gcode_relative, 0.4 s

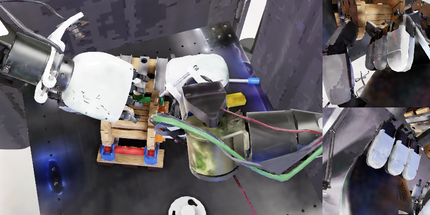R 457 -44 115, 15 44 -89, -92 40 4, 22, tips 33 94 70, 33 46 76, 25 75 6, 39 75 -6, 52 74 -22. L 503 71 131, 2 0 -100, -37 -93 -1, 12, tips 23 -86 66, 22 -47 69, 23 -72 9, 39 -70 -3, 56 -67 -12. Camera 171 74 698, 47 -14 -87, -29 -96 0

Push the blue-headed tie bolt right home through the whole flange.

T1 G91 G1 X-4.0 Y-8.4 Z6.9 A0.0 B0.0 C0.0 S27.9
T2 G91 G1 X-0.3 Y-1.7 Z0.1 A0.0 B0.0 C0.0 S0.0
